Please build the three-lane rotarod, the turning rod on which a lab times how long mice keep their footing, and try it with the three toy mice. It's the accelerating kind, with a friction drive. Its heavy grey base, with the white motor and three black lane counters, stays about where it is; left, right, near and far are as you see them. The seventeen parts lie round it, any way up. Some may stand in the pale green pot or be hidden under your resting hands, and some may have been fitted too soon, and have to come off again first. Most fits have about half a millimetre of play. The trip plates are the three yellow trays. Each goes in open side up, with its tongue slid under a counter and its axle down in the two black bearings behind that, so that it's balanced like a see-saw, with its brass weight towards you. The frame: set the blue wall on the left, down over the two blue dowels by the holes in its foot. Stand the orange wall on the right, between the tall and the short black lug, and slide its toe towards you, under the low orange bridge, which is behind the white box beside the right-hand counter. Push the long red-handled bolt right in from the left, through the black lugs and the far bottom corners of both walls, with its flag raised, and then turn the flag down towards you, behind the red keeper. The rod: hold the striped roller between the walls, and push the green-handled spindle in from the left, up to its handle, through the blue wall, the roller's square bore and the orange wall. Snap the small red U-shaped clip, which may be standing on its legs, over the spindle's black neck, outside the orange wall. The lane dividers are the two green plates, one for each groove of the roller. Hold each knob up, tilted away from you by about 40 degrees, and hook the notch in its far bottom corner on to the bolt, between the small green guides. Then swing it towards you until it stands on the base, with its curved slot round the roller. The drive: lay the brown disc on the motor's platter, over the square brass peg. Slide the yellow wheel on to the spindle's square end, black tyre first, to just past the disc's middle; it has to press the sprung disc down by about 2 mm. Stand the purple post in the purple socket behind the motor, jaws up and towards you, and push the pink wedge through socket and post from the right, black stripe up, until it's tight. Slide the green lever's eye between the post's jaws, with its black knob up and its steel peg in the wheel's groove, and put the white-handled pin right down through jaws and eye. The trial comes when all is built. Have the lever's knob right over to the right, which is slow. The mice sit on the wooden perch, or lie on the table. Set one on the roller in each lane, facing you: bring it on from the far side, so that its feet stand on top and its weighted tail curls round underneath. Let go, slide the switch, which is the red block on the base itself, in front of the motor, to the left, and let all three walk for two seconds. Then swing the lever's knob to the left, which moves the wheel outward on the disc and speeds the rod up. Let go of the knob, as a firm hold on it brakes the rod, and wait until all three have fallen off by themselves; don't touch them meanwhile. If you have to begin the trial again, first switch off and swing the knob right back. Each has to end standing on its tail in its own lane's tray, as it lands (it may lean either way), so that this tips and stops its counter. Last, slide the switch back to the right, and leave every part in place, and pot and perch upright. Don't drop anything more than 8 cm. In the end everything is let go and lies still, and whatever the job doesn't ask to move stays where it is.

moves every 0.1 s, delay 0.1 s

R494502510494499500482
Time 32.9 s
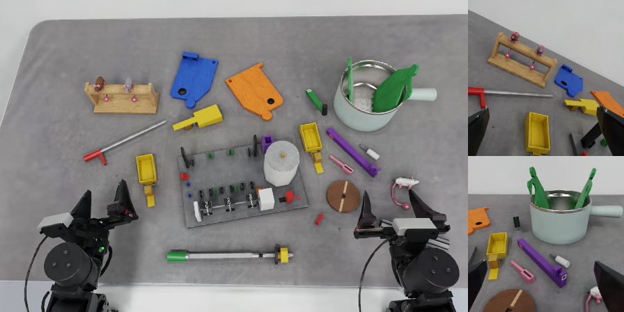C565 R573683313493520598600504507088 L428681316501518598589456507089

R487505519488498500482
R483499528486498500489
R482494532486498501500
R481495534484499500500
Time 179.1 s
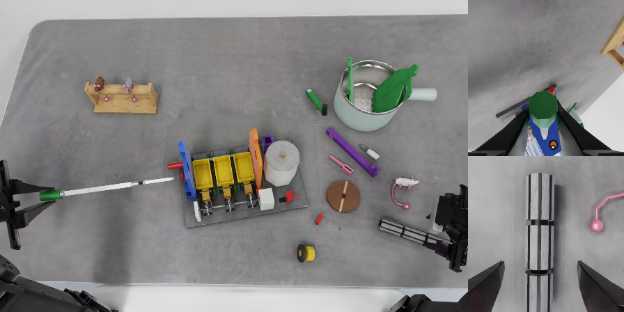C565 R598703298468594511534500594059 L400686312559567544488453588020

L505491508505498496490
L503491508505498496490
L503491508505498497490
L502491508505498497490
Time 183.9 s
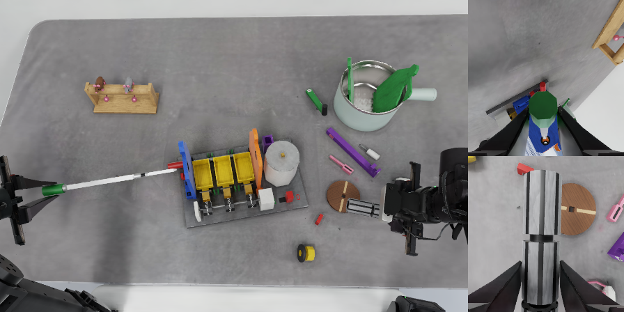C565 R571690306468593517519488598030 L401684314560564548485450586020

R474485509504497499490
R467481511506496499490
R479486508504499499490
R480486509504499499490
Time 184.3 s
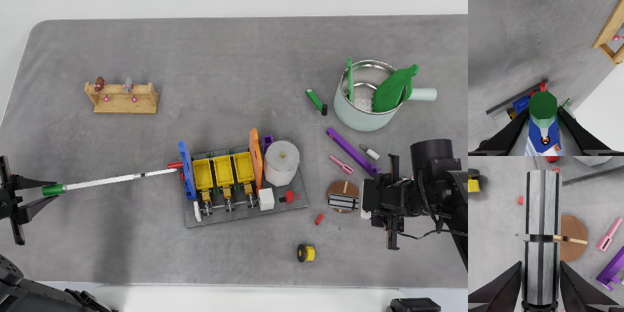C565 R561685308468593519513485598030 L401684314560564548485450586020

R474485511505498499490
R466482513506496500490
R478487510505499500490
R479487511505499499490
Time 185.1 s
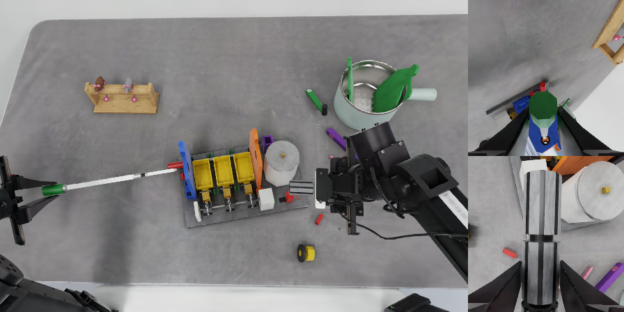C565 R540677314468592523503476597030 L401684314560564548485450586020

R473485512506497499490
R465482513507496500490
R477487512506498500490
R477487512505499500490
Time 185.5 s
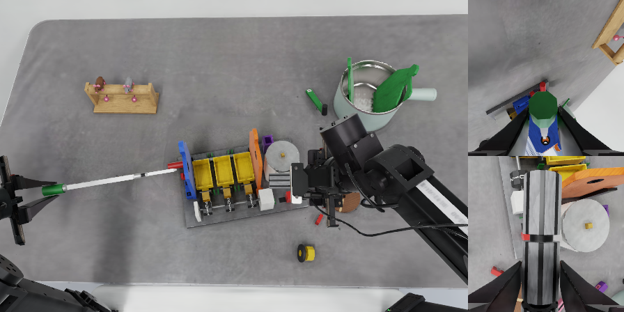C565 R530673317467591526498472596030 L401684314560564548485450586020

R472486513506498499490
R464484514507496500490
R477488511505498501490
R477488512505498501490
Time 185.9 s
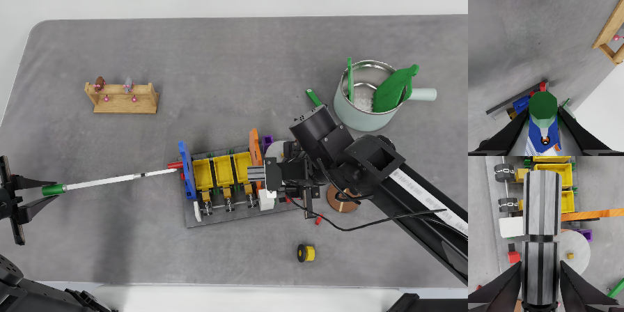C565 R519669320467590529493467594030 L401684314560564548485450586020

R471486513506497500490
R464485514507496500490
R476489510505498500490
R476491511505498500490
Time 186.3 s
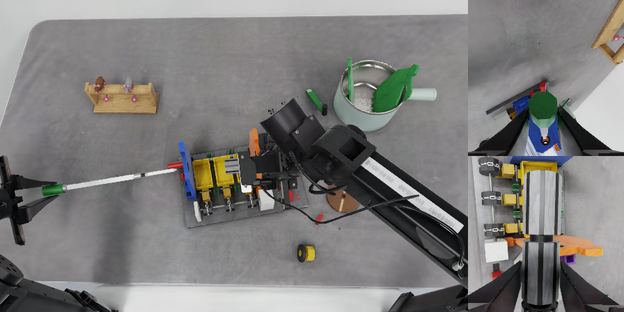C565 R508666323466589531488463592030 L401684314560564548485450586020

R471491513506497500490
R468492514506497500490
R475493511505497500490
R481498511505498500490
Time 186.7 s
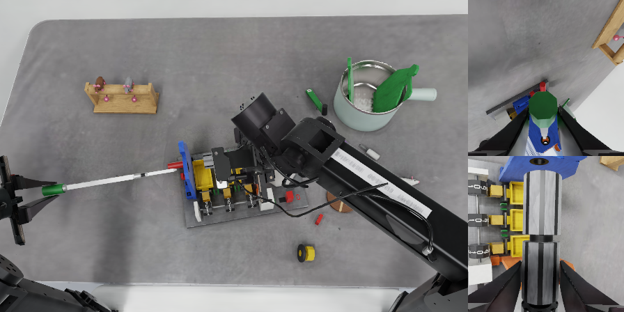C565 R498665326466588533484459590030 L401684314560564548485450586020

R485503509505498500490
R486504509505498500490
R488503509505498501490
R490502508504499501490
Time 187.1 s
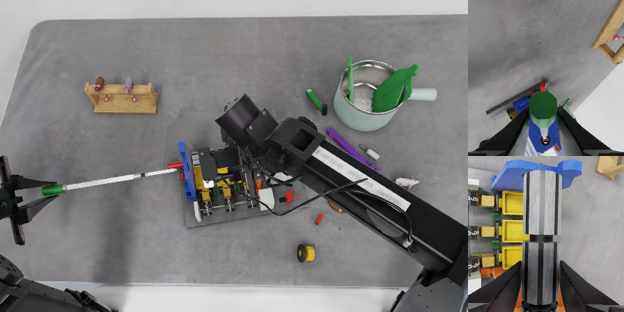C565 R493667329466587535482457589030 L401684314560564548485450586020

R491501507503499501490
R494499506
R496500505
R497501505503499501490
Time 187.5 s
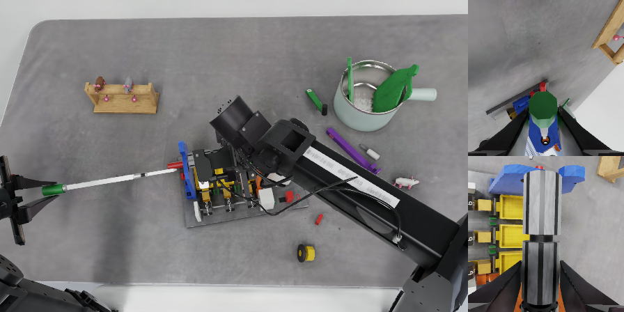C565 R491669329466587535481457588030 L401684314560564548485450586020

R498503504503500501490
R498502504
R498497505503500501490
R498494505503500501490
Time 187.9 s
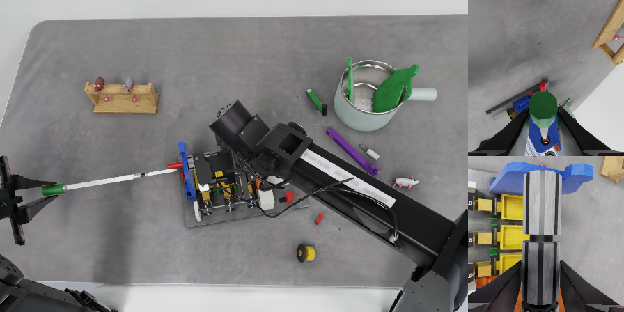C565 R490671329466587536481456588030 L401684314560564548485450586020

R499495504
R499495504
R499495504
R499495504
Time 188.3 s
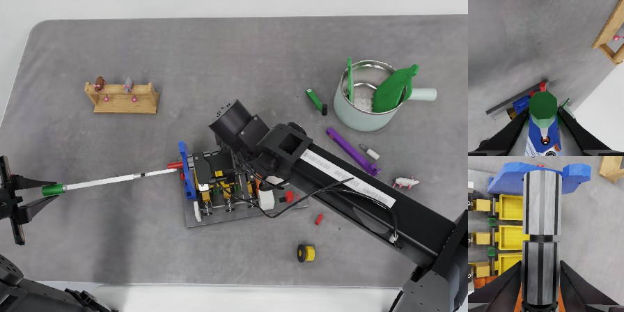C565 R490671330466587536481456588030 L401684314560564548485450586020

R499496503
R499497502
hold
hold
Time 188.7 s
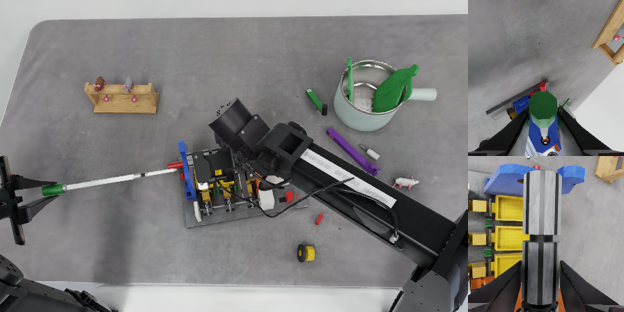C565 R490670330465586537481454587030 L401684314560564548485450586020

R500501500 L503500500499500499490
R500503500500499500490 L506500501497500498490
R500505500 L509500501495500498490
R501506499 L508500500495500499490
R500506499 L504500499497500500490
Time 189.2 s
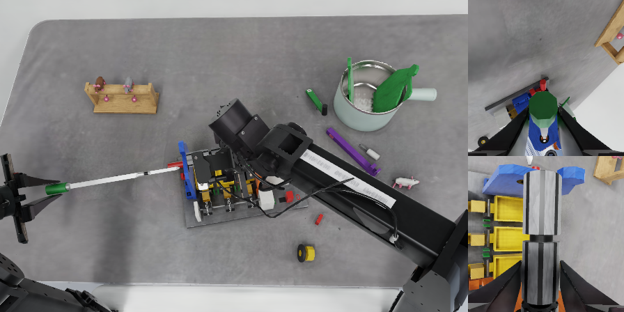C565 R490671330465586538480454586030 L403683315562564546484453587020

R500506499
R500508499
R500508498
R497505498
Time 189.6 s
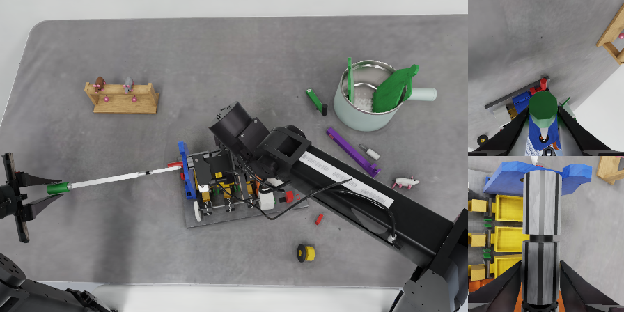C565 R490673330465586538480454586030 L404683315562565545484454588020

R495503498
R494502498
R494502498
R494503498
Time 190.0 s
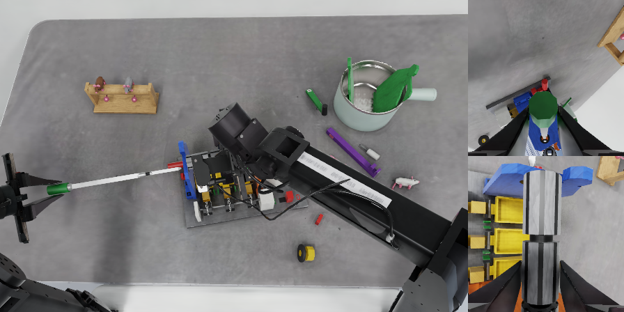C565 R489673330464585538480453586030 L404683314561565544484455588020

R494503499
R495504499
R496505498498500502490
R496505497498499503490
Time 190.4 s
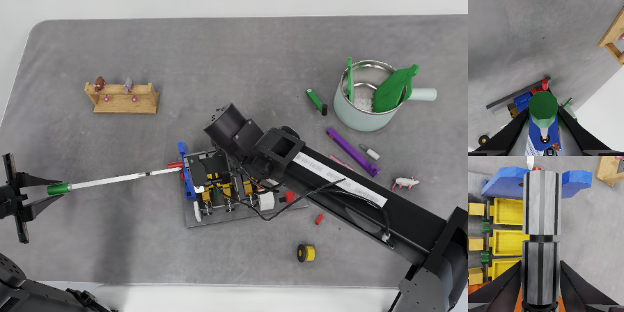C565 R488673331466586539480453586030 L404683314561565544484455588020

R496505497497499504490
R496504497497499505490
R495504496497499505490
R495504496498499505490
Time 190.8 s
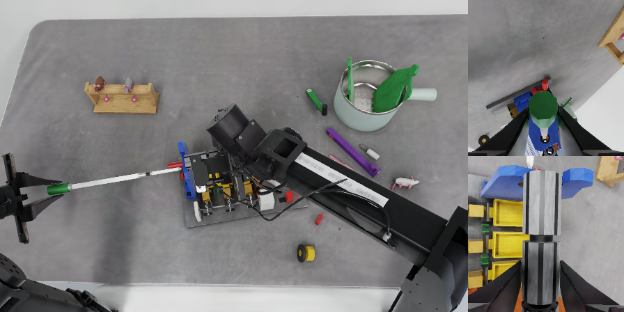C565 R488674331463585538481453586030 L404683314561565544484455588020

R495504496497499505490
R496504496497499504490
R496504496497499503490
R497504496498499502490
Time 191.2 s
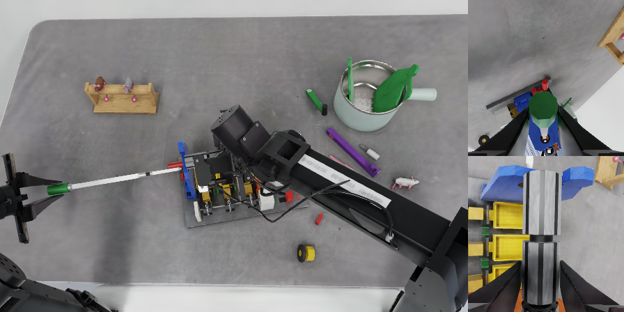C565 R488675331461584538483453586030 L404683314562565544484455588020

R497504496
R499506497
R501507498
R502507498
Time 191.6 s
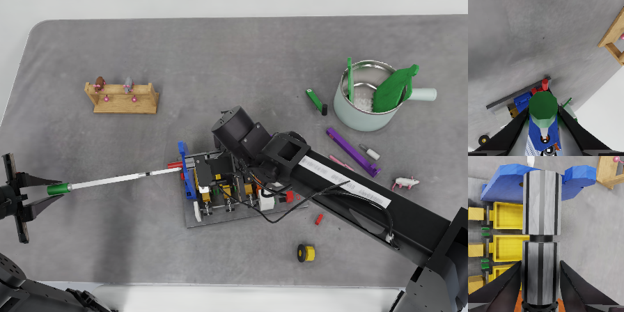C565 R488676331460584538483453586030 L404683314562565544484455588020

R501507499
R499507499
R499508500
R499509500
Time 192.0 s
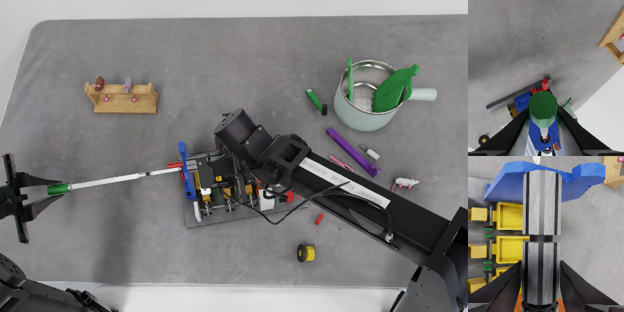C565 R488678330459584537483453587030 L404683314562565544484455588020

R499510500
R499511500
R499512500
R499512500
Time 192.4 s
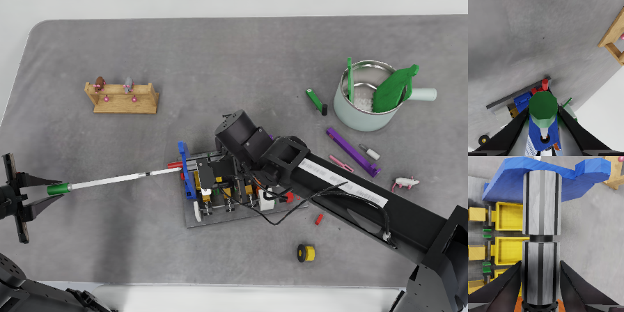C565 R488680331459583537483453587030 L404683314562565544484455588020

R499509500
R499507499
R499505499
R499505498
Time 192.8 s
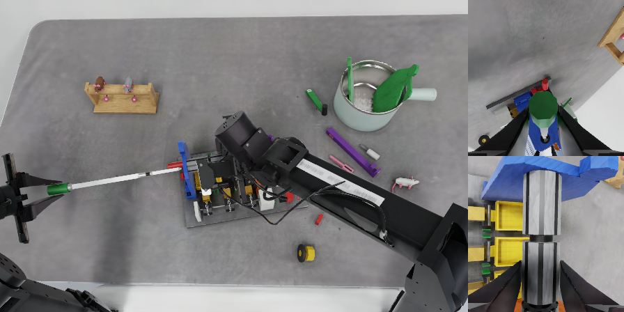C565 R488681331459583537483453587030 L404683314562565544484455588020

R499505498
R499505498
R499504498
R499502498
hold
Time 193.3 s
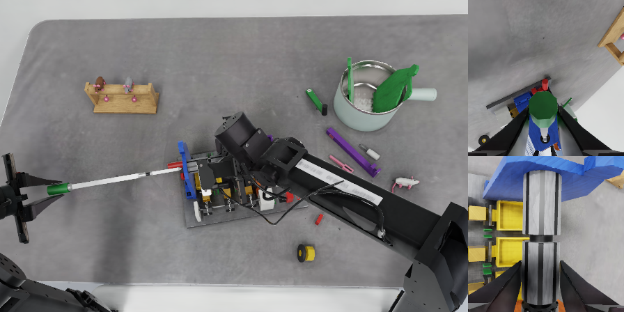C565 R488682331459584537483454587030 L404683314562565544484455588020

hold
R500502500 L501500501
R501502501 L503500501501500500490
L506500501
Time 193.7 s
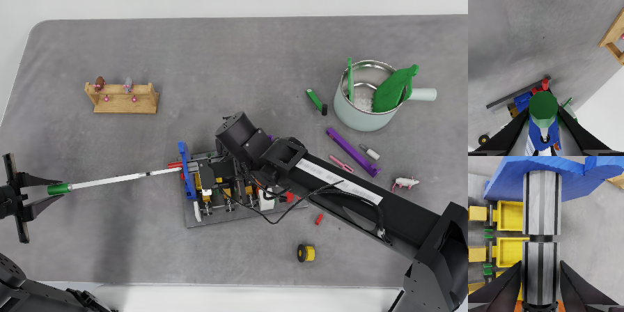C565 R488683331459584536483454587030 L404683314562565544484455588020

L507500503
L507499504
L506499504
L507499503
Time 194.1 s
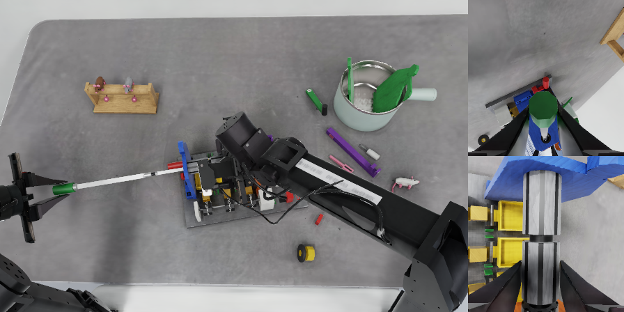C565 R488683331459584536483454587030 L407684315562565544485455588020

L506500503
L506500503
L506500503
L507499503
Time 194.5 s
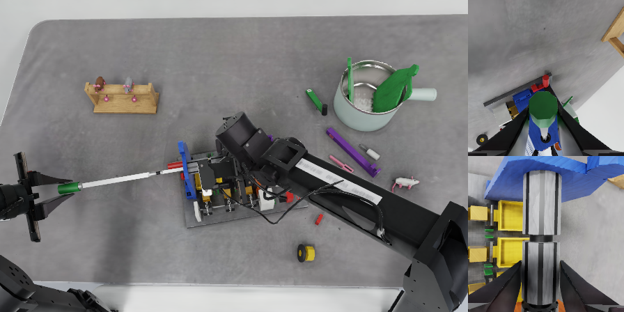C565 R488683331459584536483454587030 L410684315562565544484455588020

L507499503
L507500503
L506500503
L506500503
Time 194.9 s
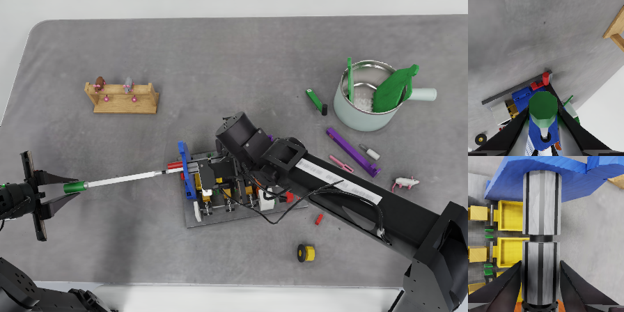C565 R488683331459584536483454587030 L413684316562565544484455588020

L506500503
L507500503
L507499504
L506499504
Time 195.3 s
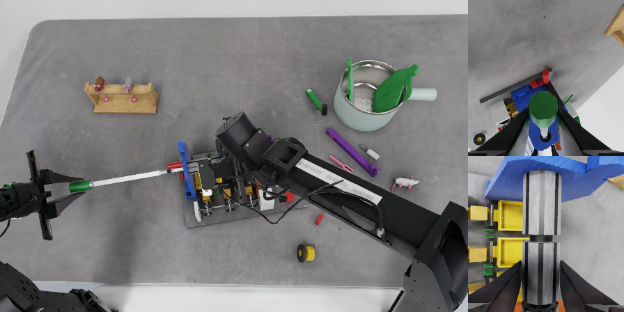C565 R488683331459584536483454587030 L416684316562565544484455588020

L505500503
L505500503
L506500503
L507500503
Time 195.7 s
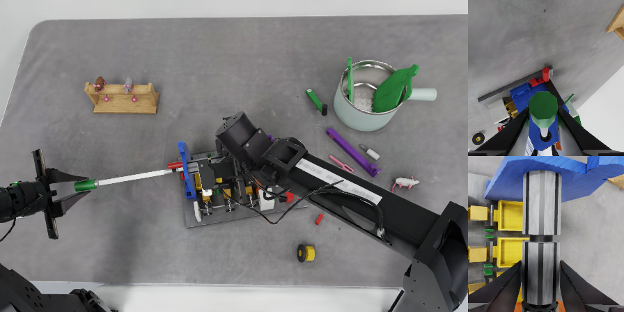C565 R488683331459584536483454587030 L418684317562565544484455588020

L507500504
L506500504
L505500503
L505500503
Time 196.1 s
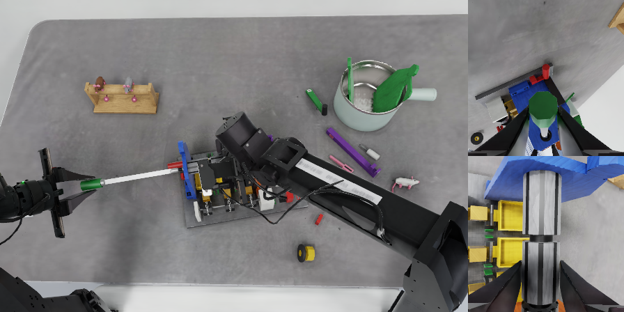C565 R488683331459584536483454587030 L421684317562565544484455588020

L506500503
L506500503
L506500503
L506500504
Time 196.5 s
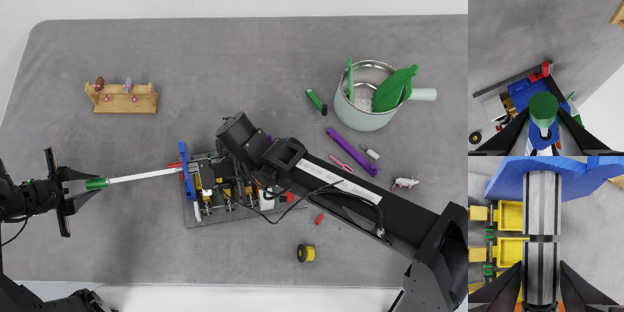C565 R488683331459584536482454587030 L424683318562565544484455588020

L505500504
L505500503
L505501503
L506500503
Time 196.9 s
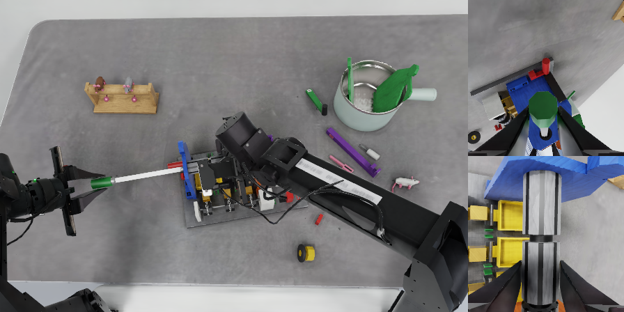C565 R488683331459584536482454587030 L427683318562565544484455588020

L506500504
L506501504
L506501503501500500490
L505501502
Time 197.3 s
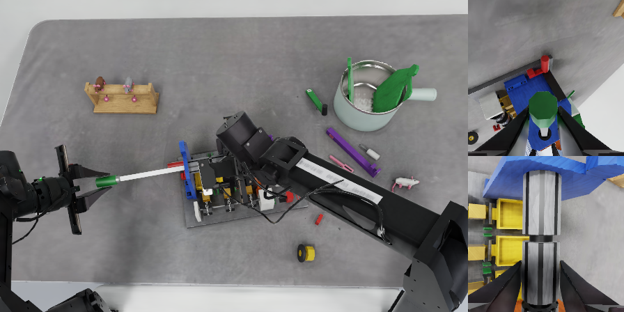C565 R489683332459584536483454587030 L429683319561565545484455588020

L505500502
L506499502
L505499502
L505499502
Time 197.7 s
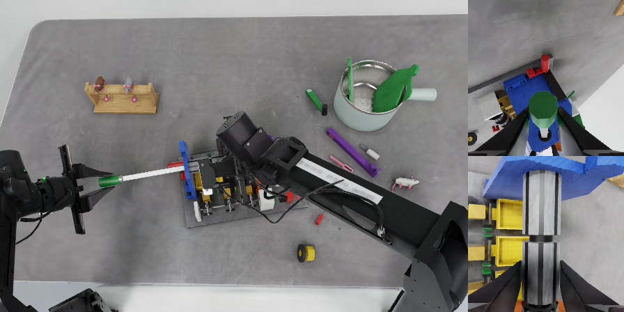C565 R488683332459584536483454587030 L431684319561565545483455588020

L505500502
L506500503
L506500503
L508499503
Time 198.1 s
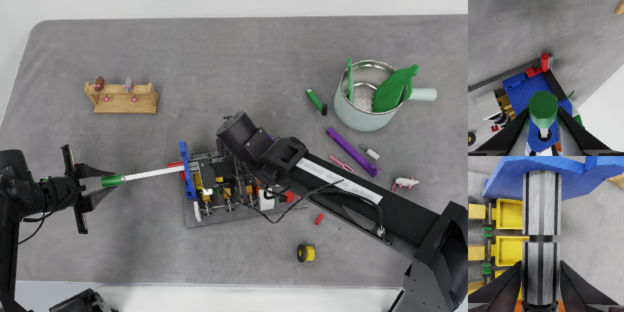C565 R489683332459584536483454587030 L431684319560566545483455588020

L510499503
L500500500500500500490
L500500500500500500490
hold
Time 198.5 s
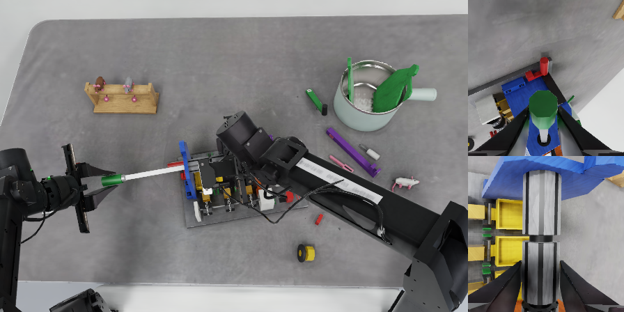C565 R489683332459584536483454587030 L431684320558567546483455588020

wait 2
L499500500
L496499500501501501490
L494499499
L492499499
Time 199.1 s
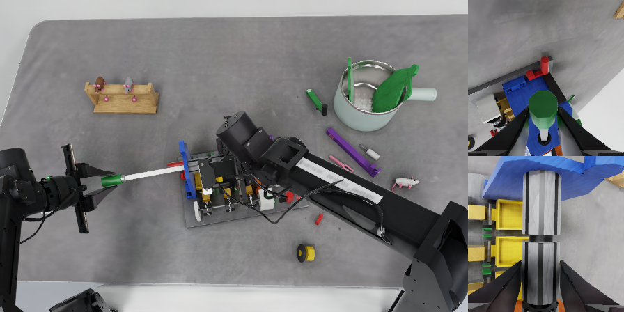C565 R488683332459584536483454587030 L431684319559567545483455588020

L494499500
L495499501501500503490
L496500502501500503490
L496500502
